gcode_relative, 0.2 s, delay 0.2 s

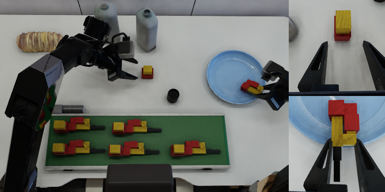R 329 -385 43, 34 37 -87, 75 -66 1, 31. L 399 21 48, 1 -77 -63, -100 -1 0, 53. Camera 1 2 865, 35 -2 -94, 0 -100 2

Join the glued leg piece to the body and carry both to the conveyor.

T1 G91 G1 X-0.8 Y11.3 Z20.8 A-0.8 B-0.2 C1.3 S0.0
T2 G91 G1 X0.0 Y0.0 Z0.0 A0.0 B0.0 C0.0 S54.1
